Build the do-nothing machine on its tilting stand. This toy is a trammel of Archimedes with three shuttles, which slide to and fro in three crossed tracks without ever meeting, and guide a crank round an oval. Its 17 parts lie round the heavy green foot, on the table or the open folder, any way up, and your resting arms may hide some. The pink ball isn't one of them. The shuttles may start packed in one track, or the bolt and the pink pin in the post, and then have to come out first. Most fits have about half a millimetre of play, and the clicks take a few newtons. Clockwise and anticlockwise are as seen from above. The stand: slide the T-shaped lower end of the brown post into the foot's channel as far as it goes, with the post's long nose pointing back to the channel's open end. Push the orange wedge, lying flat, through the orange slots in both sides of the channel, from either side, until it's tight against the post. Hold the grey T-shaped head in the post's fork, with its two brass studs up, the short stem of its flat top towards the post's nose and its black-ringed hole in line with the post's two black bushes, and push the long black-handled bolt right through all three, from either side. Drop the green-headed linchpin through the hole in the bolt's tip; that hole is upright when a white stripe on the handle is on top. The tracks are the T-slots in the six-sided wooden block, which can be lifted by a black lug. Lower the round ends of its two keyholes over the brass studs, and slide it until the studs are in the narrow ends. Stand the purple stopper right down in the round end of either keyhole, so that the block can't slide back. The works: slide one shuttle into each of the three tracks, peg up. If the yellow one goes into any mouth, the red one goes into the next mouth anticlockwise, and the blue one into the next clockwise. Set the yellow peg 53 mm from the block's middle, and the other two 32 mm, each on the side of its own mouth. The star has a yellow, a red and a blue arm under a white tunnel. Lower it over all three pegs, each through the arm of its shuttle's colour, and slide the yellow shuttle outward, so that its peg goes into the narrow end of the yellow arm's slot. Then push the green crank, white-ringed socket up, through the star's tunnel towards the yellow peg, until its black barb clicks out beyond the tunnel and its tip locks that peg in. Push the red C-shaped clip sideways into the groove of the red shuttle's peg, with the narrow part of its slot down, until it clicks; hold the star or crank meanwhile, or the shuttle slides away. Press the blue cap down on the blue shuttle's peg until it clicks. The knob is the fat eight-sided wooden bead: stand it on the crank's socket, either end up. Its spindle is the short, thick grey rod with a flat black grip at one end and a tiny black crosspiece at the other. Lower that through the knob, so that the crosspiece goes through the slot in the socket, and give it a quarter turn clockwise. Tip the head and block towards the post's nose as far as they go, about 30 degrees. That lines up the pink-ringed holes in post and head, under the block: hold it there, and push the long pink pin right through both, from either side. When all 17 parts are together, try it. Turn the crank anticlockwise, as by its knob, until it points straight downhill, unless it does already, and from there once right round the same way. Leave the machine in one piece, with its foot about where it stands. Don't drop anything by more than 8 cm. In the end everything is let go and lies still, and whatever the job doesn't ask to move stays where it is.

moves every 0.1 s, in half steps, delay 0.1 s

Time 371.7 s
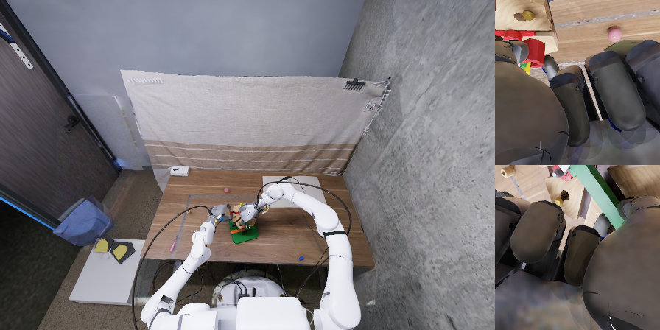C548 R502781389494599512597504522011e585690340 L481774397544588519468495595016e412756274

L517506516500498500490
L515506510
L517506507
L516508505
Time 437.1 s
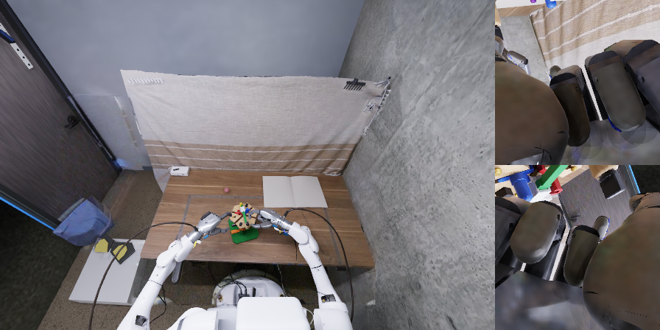C548 R508760377412542479528511405028e600769277 L475756376562568539511443581056e400741252

R502496504515486490500 L467496531497482486500
R498500501518480486500 L455494540497476481500
R500498504515484490500 L462498534497480486500
R501496506515486490500 L460504528495482487500
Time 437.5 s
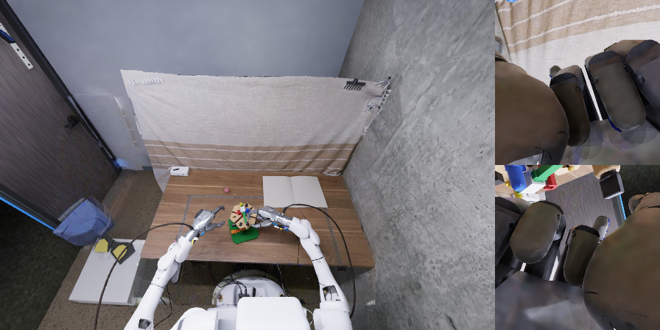C548 R508759377417550475539519410028e602766285 L468755383562563547494445583056e403746250

R499498503518482486500 L448506534495476482500
R499496503515484490500 L452508530495478487500
R501494506515484490500 L454512524495480487500
R499498503518482486500 L446514526494476485500
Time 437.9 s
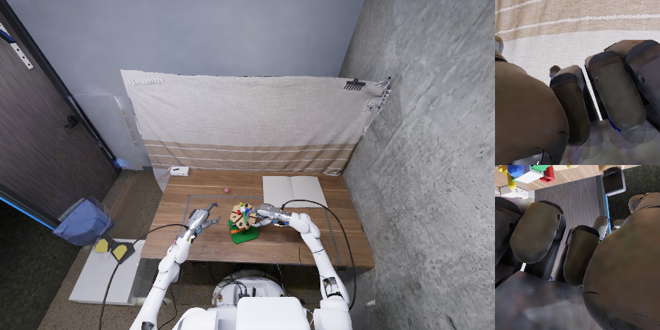C548 R508759377425559471551524417029e603762293 L459756389561558554477449583056e406749248

R500496504517484489500 L447516524495478487500
R500494504515484490500 L449520518494478489500
R499498503517482489500 L441526520493476488500
R500494504517484489500 L446524517493478488500
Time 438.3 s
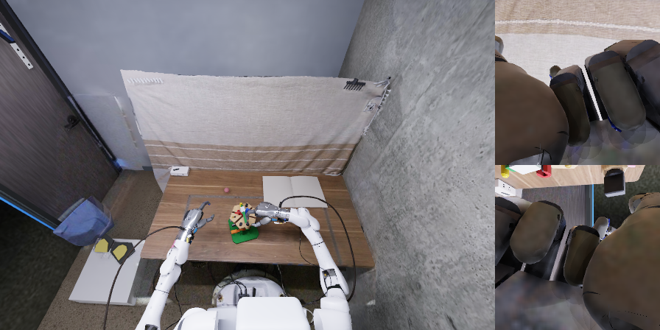C548 R507759376433568470563529428029e603758301 L448760393556556561459455579056e409753246

R500496504517484489500 L444528514494478489500
R500496504518482488500 L440532511493476490500
R499496503516484487500 L444534509493478490500
R498492505515484490500 L446534504493480490500
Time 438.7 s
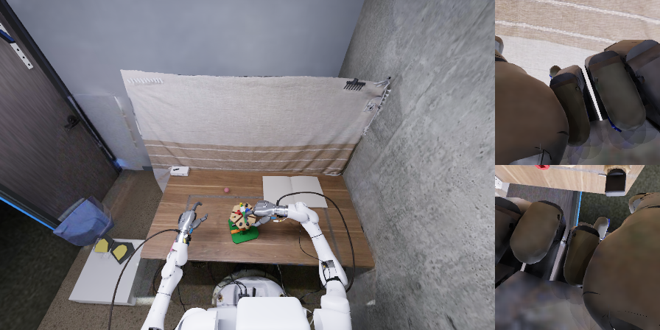C548 R507759376442576470573531439029e602753309 L437766396550555567444462574056e412756244

R497494504517482489500 L442538501493478490500
R497496504517484489500 L444538501492478493500
R496492502517484489500 L446540497492478493500
R496494502517482489500 L444542493492478493500
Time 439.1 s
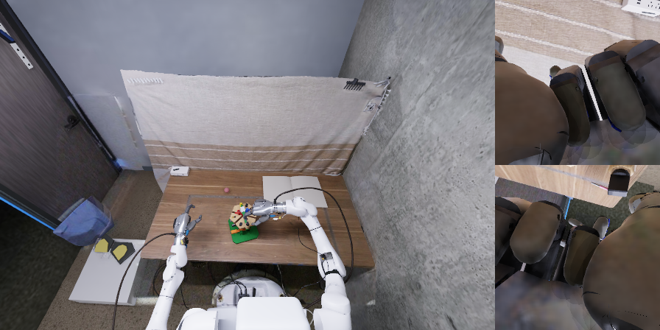C548 R507759376452583473582531451029e601747316 L426774396543556571432469566056e416758242

R496494502517482489500 L448542491492480493500
R495492503517482489500 L449546489490480494500
R495492503517482489500 L447548485490480494500
R496492502515484490500e497458533 L451546485490480494500
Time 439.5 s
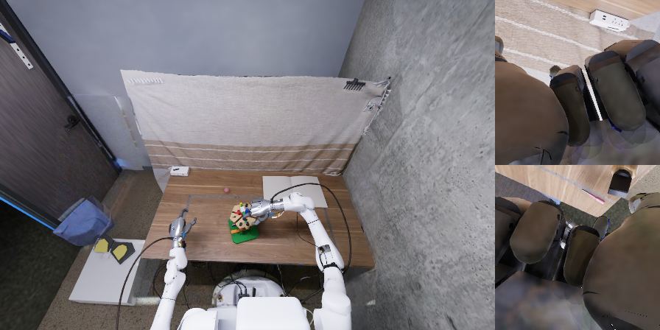C548 R506758376462590477589529466029e598741322 L416783394536559572422476558056e419760240

R496492502517484489500e499454532 L453546480491480496500
R502496504518482488500 L454548477489480497500
R502494504517482489500 L458548477489482497500
R496490502515482490500 L459548474489482497500
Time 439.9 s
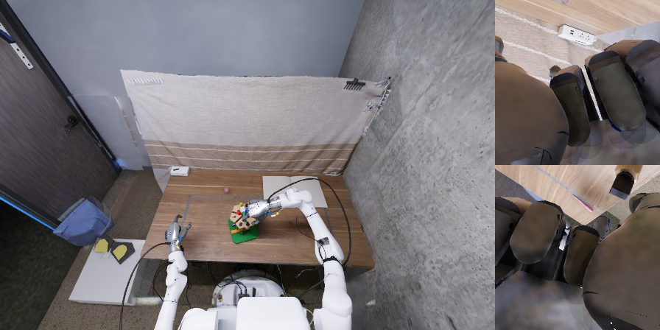C548 R506758376471594484595525480029e597733328 L406792390527564572414482548056e422762239

R494492501517482489500 L459552470489482497500
R496492502517484489500 L462550471487484498500
R504492503518484488500 L464550467487484498500
R505492502518482488500 L465550464487482498500
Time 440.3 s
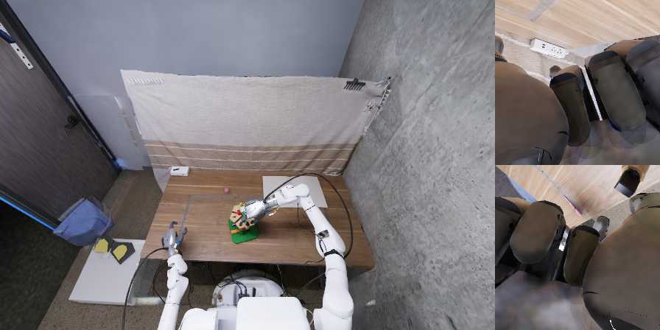C548 R505758376479597492598520494029e597723332 L399802384521569569409488539056e424763237

R504492500517482489500e510426519 L467550463488484499500
R504492503516482487500 L471548463488486499500
R504492503518482486500 L470552457486484499500
R500490500517484489500 L473552458486484499500
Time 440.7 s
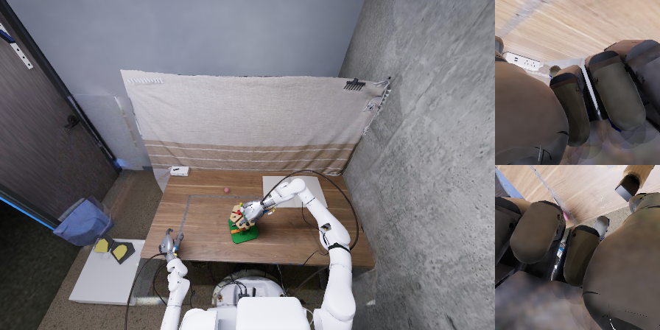C548 R505758376488599501599512508029e598712336 L392812376513575565405492529056e427764235

R496494497516484492500 L481542451488486499500
R496500497513484491500 L485538442487486500500
R495500496510488493500e495466507 L490532447488488499500
R495510498507492496500 L503514446491492500500
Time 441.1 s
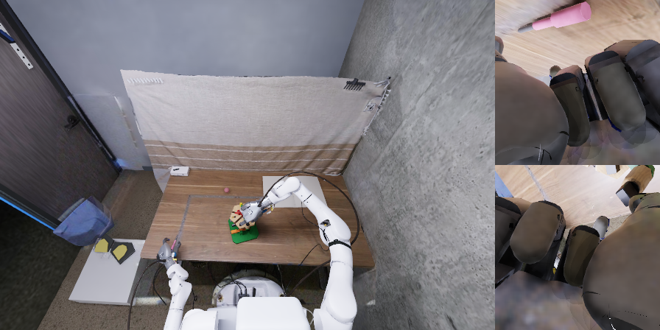C548 R504758376493599509598505518029e597706337 L388820366508580559402494520056e429764231

R500520504505496497500 L512502442493494499500
R500524500e504488500 L512498442493494499500
R495516498e507478501 L506498456496496500500
R505510502 L505496468498496501500
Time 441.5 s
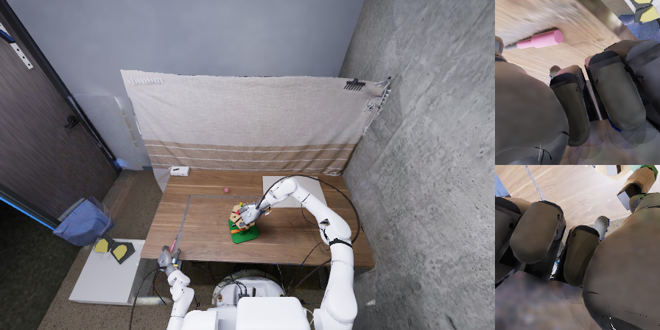C548 R503762376494599511598504521029e597704337 L391820356506583556402496517056e431762225

R506502503 L505496470
R503498501 L505496475498498501500e497488481
R504500503e506468499 L502496478e494490485
R504500503e507460501 L503496485496500502500
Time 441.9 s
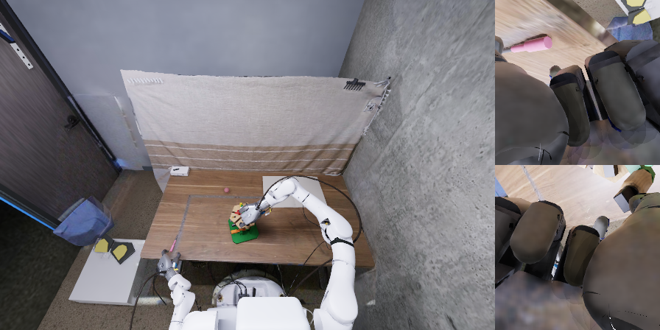C548 R503762376493599510598505520029e598701337 L391819351505583555401496515056e432761221

R509498504 L503496485
R503496501 L504496486497498499500
L505498484
Re502466499 L505498488
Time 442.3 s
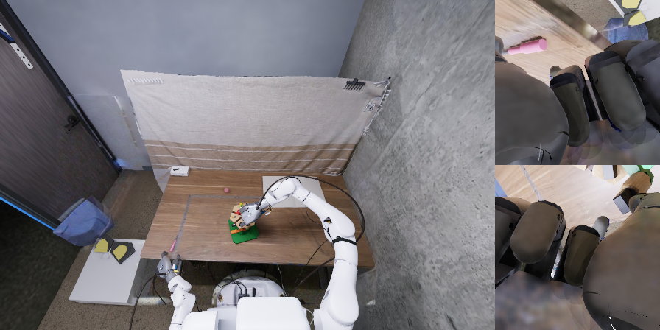C548 R504762376495599511598503520029e599697337 L392819348504584554401496514056e432760219

Re500468500 L501500493
R506500503
L498496501
hold
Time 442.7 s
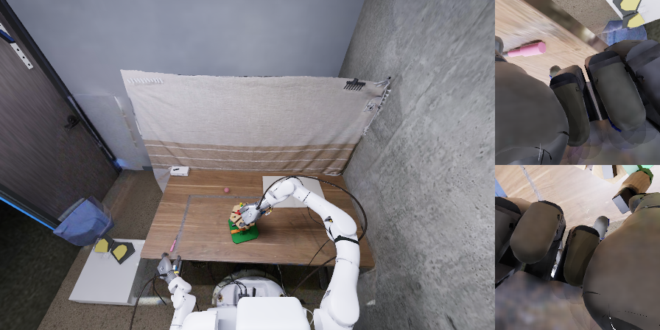C548 R504762376495599511598503520029e599695337 L393819348505585553401496514056e432759218

hold
hold
hold
hold
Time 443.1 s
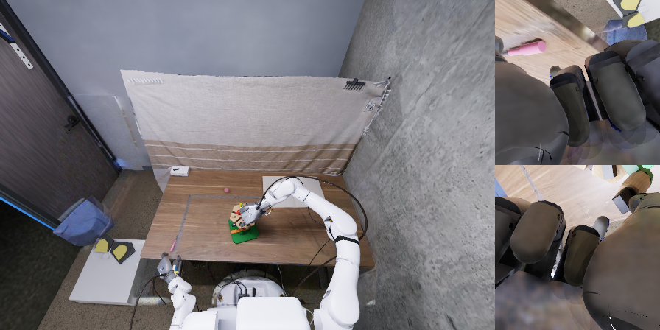C548 R504762376494599511598503520029e600694337 L392819348504584553401496514056e432759218

hold
hold
R498508501
R496516502500498500500
R498516501
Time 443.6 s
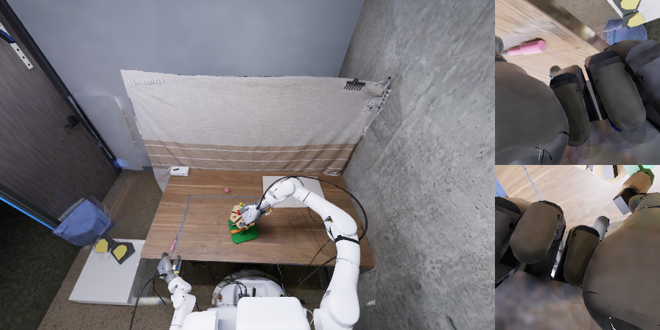C548 R504763377494599511598503520029e599694337 L392819348504584553401496514056e432759218

R496516497e494488501
R496516500e496486500
R501512502
R498510501
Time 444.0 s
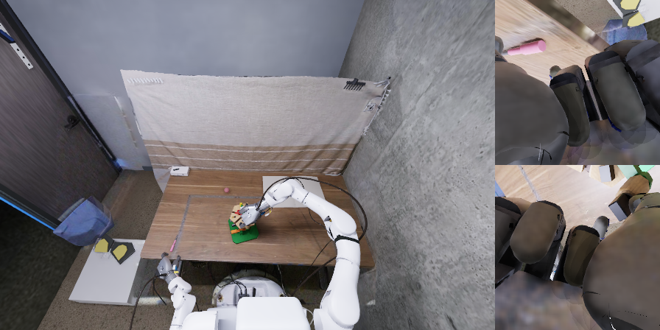C548 R504766377494599511598503521029e599694337 L392819348504584553401496514056e432759218

R498512501
R497512499
R498508496e496494500
R496504497e496492500
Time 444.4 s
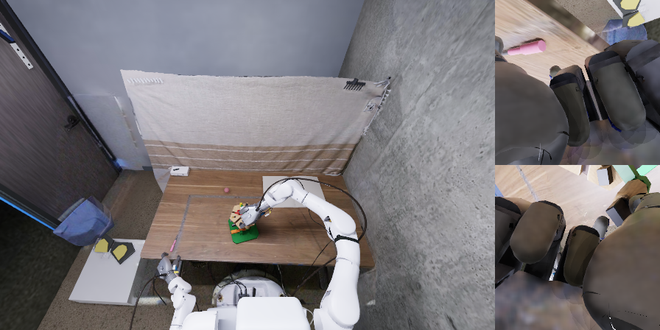C548 R504767377494599511598504521029e599694337 L392819348504584553401496514056e432759218

R500500500
hold
hold
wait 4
R500500500500498500471
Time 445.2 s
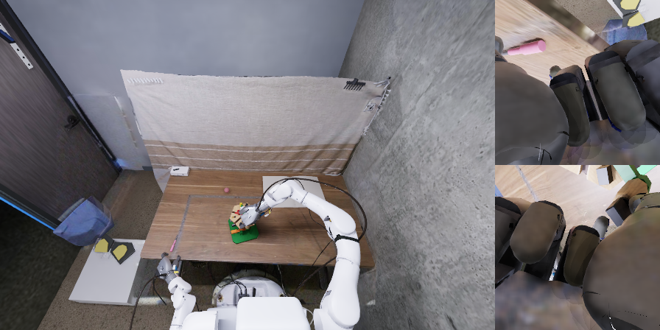C548 R504767377494599511598503521029e598693337 L392819348504584553401496514056e432759218

R500500500500498500471
R499500498500500500495
hold
hold
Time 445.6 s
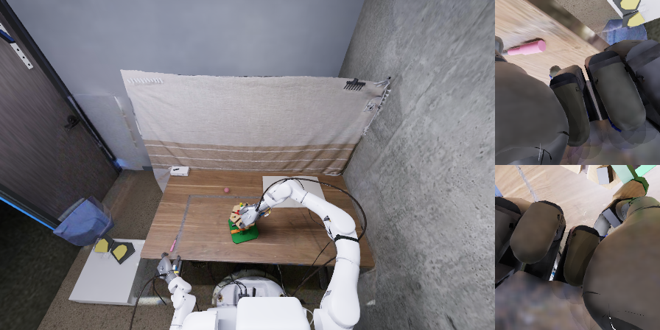C548 R503767376494599511598503522008e598693337 L392819348504584553401496514056e432759218

hold
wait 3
R500500500500512500496
R498500501498522501496
R504504503500530500496
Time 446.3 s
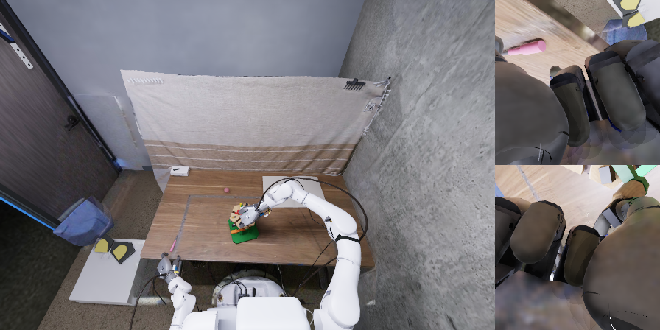C548 R503766377494599511599504514008e601693336 L392819348504584553401496514056e432759218

R505508502500536500496
R507508501500538500496
R510508502498538501496
R512508501497540499495
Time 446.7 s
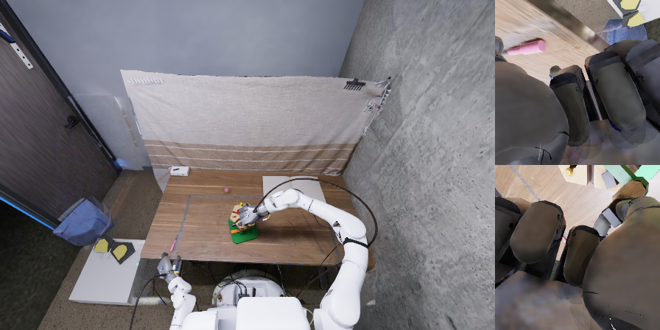C548 R501766377495599511599506488008e610695332 L392819348504584553401496514056e432759218

R514510501499540498495
R514512501499540498495
R513512502499540498495
R513512502499540498495e523532483
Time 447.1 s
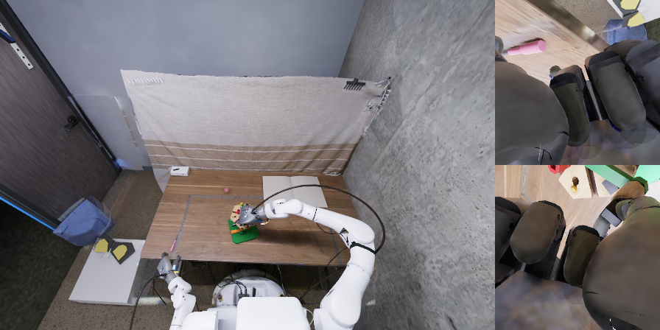C548 R501766377498599512592507462009e616698328 L392819348504584553401496514056e432759218

R515512503497542499495e518534486
R514512504497542499494
R513512502497542499494
R513512502497542499494
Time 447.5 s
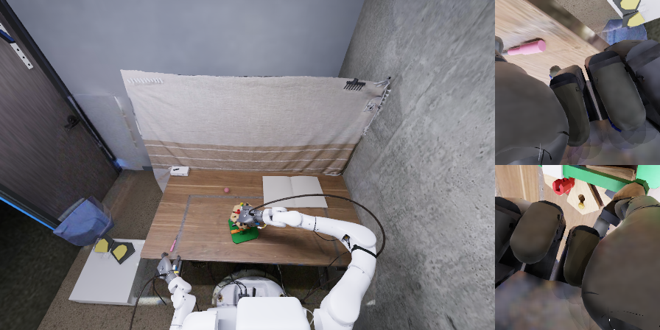C548 R502766377500599512579508439010e618702327 L392819348504584553401496514056e432759218

R513514502496542500494
R512514501495542498493
R512514501495544498493
R512516501495544498493e462538518
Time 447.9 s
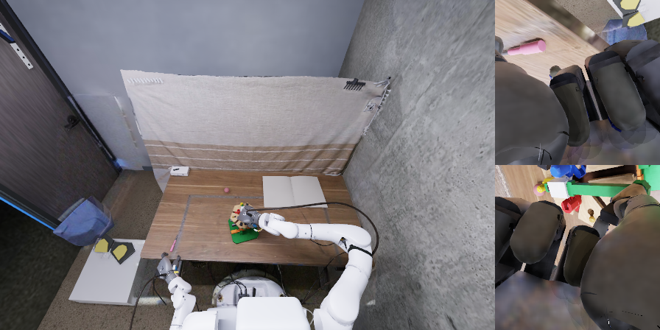C548 R502765378502599511559508420010e614706329 L392819348504584553401496514056e432759218

R512518501495542498493e456536519
R509518500494542501493
R510518502494542501493
R510518502495538498492
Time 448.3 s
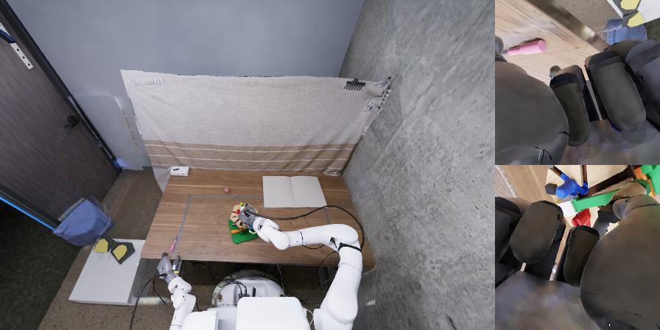C548 R502765377503600510535508407011e605710333 L392819348504584553401496514056e432759218

R511518503495534498492
R509516504496520497500e467476515
R494502497e484476508
R497496499
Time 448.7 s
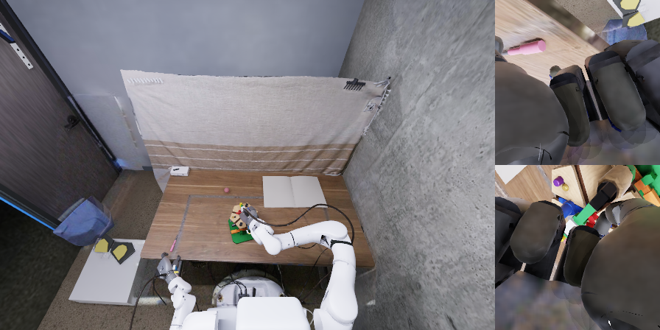C548 R504768378505600506521505402000e598709336 L392819348504584553401496514056e432759218

R500500500
R500500500
hold
hold
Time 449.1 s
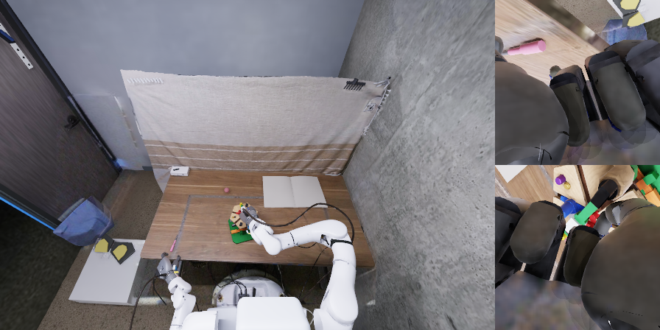C548 R504767378505600507521506402000e598708337 L392819348504584553401496514056e432759218

hold
hold
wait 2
R500480500
R498462501500498500500
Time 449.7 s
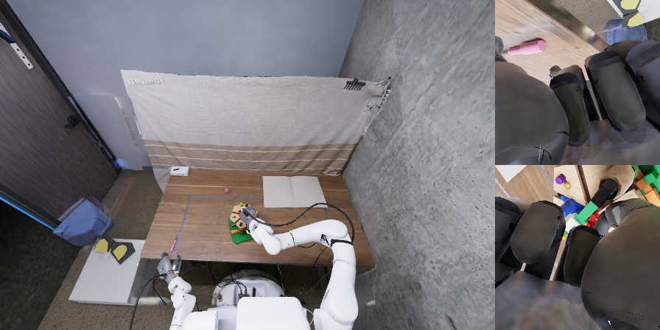C548 R504767378505600506521505402000e598707336 L392819348504584553401496514056e432759218

R496458502503488501528
R499468503504480500528e536466490
R507484501504472498518e553472481
R512488505505464497500
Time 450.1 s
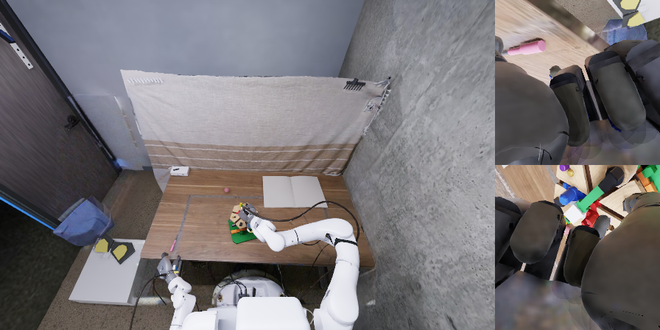C548 R503761377505600508534506406026e604703334 L392819348504584553401496514056e432759218

R514494506504464498500
R515496508504464498500
R514498506503464496500
R515496508503464496500
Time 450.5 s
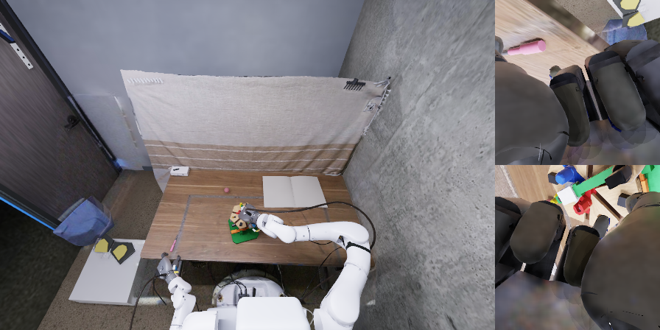C548 R504761376504599511560507420026e615701329 L392819348504584553401496514056e432759218

R515492510505464497500
R515492510505464497500
R514494509503464496500
R514494509503464496500e513498491
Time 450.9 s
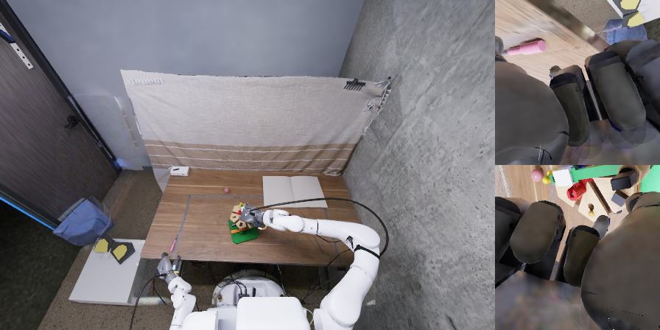C548 R505760376502599514580507440026e620698325 L392819348504584553401496514056e432759218

R513494511505464497500e506500494
R511498508504464498500
R510500506501464497500
R508496507504464498500
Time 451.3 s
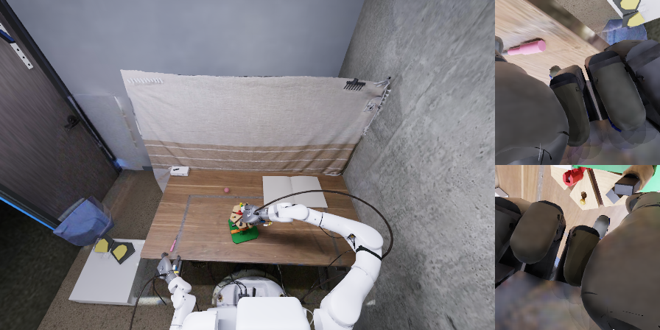C548 R507760376499599516593507464026e621697325 L392819348504584553401496514056e432759218

R506494506505462497500
R504496503503462496500
R502494504503462496500
R502494504504462498500
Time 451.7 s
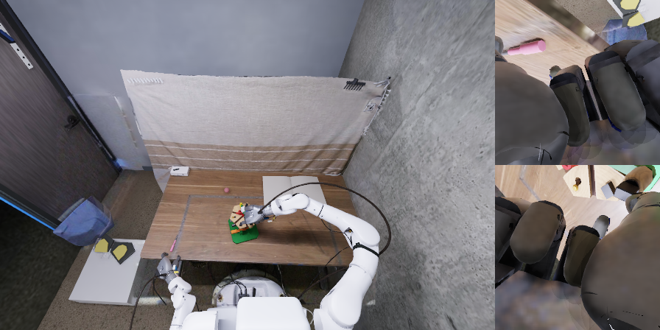C548 R509760377497598518599505491026e616695328 L392819348504584553401496514056e432759218

R501494502504462498500e460504526
R499494503503462496500e453504527
R495496498501462497500
R493496495500462500500
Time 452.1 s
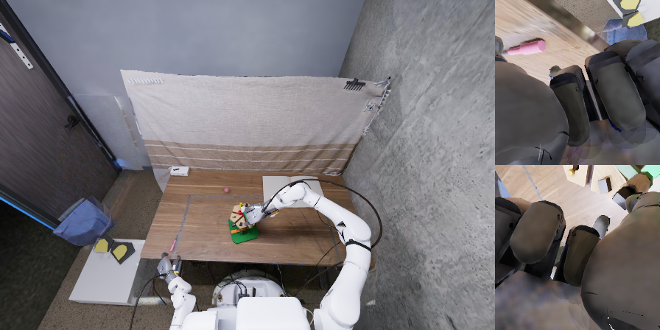C548 R511759377494598520598502518026e609694333 L392819348504584553401496514056e432759218

R493496495500466500500
R493500495500468500500e463474515
R492512498500478500500e472476511
R495522503501490497500
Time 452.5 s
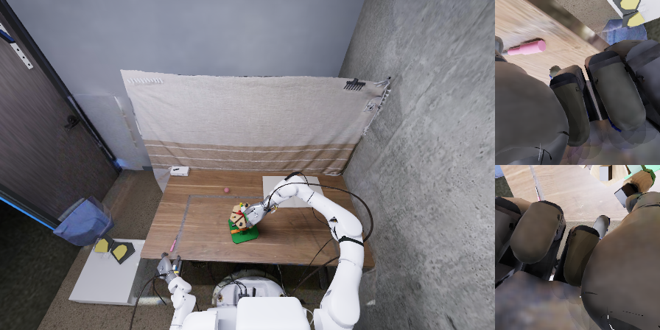C548 R510760377489598519592503539026e603692336 L392819348504584553401496514056e432759218

R496518502
R496516500
R496518502
R496522500e494494501
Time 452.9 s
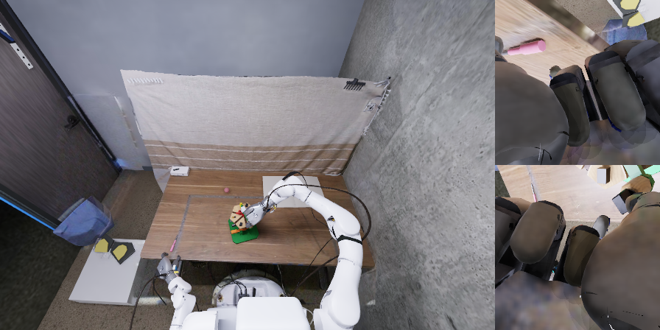C548 R510763378490598519592502539026e601691336 L392819348504584553401496514056e432759218

R497520499e494492501
R501518502
R499516503
R496516500
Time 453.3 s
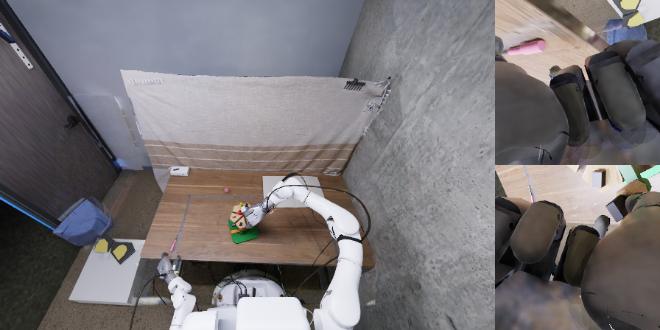C548 R510766378490598519592502539026e601691336 L392819348504584553401496514056e432759218

R497512499
R497508499
R497504499
R498504496
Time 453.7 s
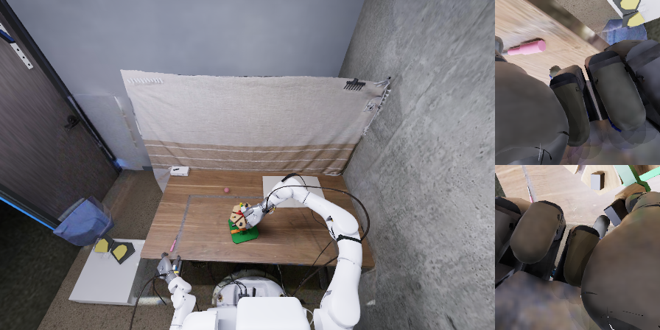C548 R509767378490598519592502539026e600692337 L392819348504584553401496514056e432759218

R498504496
R498504496
hold
hold
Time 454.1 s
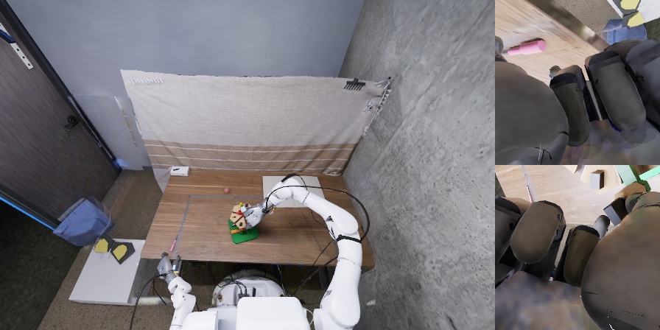C548 R509767378490598519592502540026e600692337 L392819348504584553401496514056e432759218

hold
hold
R500500500500498500474
R500500500500498500474
R500498500500500500495
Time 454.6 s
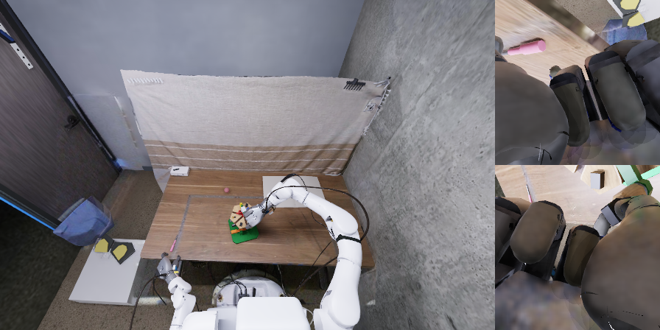C548 R509768378490598519592502540008e600692337 L392819348504584553401496514056e432759218

R500498500500500500495
R501498502500500500495
hold
hold
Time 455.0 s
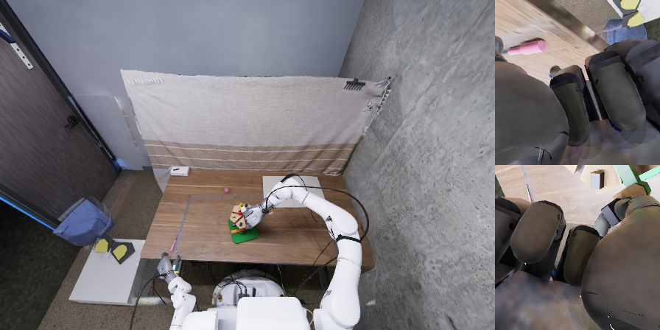C548 R509767378490598518592502540008e600692337 L392819348504584553401496514056e432759218

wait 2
R500500500502502499495
R502502499503504501495
R502504499
R504506500501506502495
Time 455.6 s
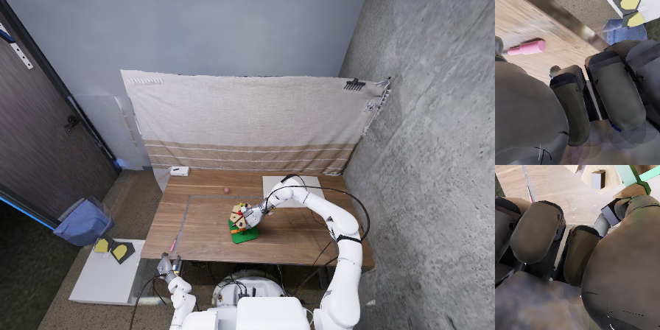C548 R509767378490598520592501539008e601692336 L392819348504584553401496514056e432759218

R503506501502508504495
R504506500504508503495
R504506500503514501495
R504504500500520500495
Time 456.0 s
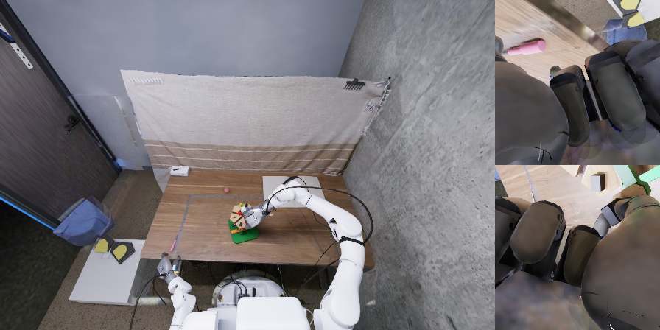C548 R509768378490597522594502533008e605694335 L392819348504584553401496514056e432759218

R505504502500528500495
R505504502500534500495
R507506501501536502495
R507506501501538502495
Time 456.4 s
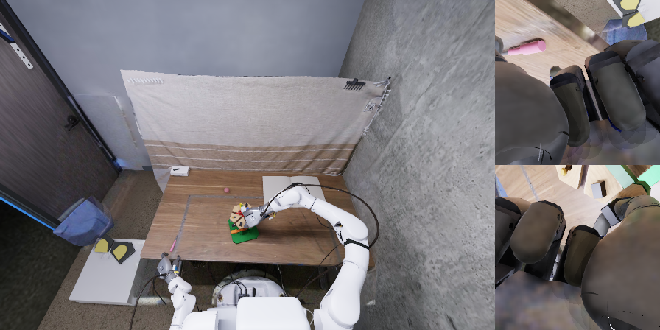C548 R508767378494597523599504512008e611696331 L392819348504584553401496514056e432759218

R509508500500538500495
R508508498500538500495
R507508496498534501495
R507508496498530501495
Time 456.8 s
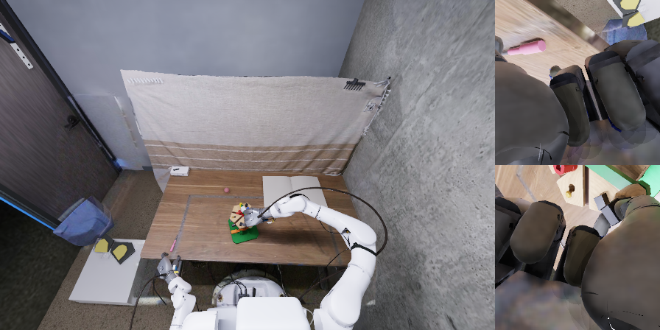C548 R509767378499597524599505486008e618698327 L392819348504584553401496514056e432759218

R507506496499516498495
R504506495
R504506498
R504504498
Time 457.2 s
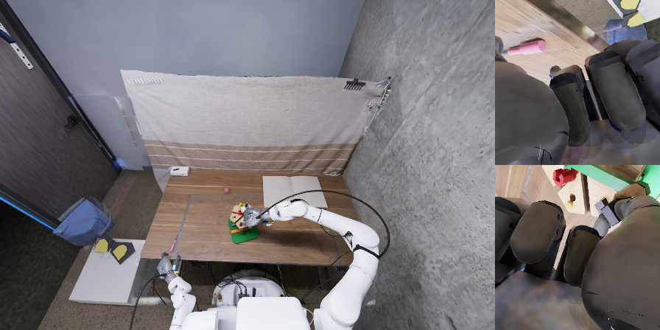C548 R509768378501597524598505479008e620699326 L392819348504584553401496514056e432759218

R504504498
R504504498
R504504498
R502504499
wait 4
R503502501500512500495
R503500501499522503495
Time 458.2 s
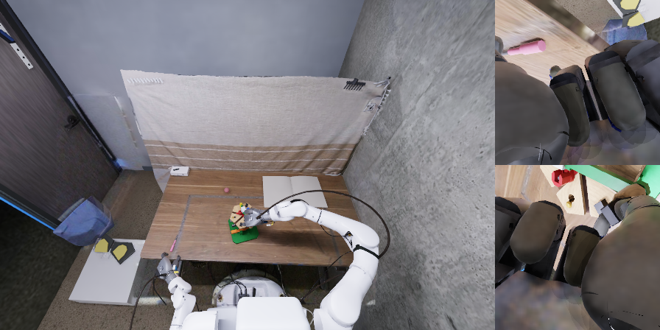C548 R509768378502597524597504476008e620699325 L392819348504584553401496514056e432759218

R502502499499528503495
R501502497499532503495
R500502496499534503495
R500502496499534503495
